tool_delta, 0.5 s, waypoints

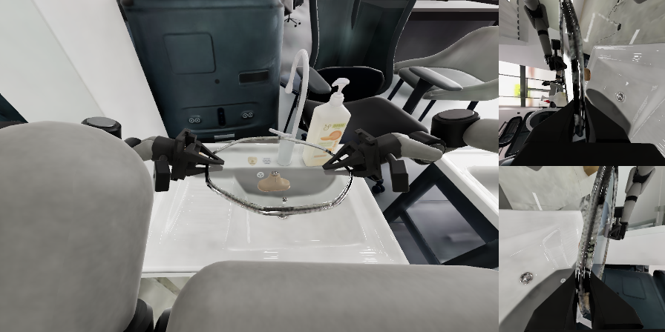R 178 310 290, -91 40 -11, -42 -87 25, 12. L -69 305 297, 96 28 -8, -29 92 -27, 12. Base. Camera 500, 0 72 69, 100 0 0

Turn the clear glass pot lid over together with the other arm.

R502496504501506514488 L501505500499505486488 B500500500
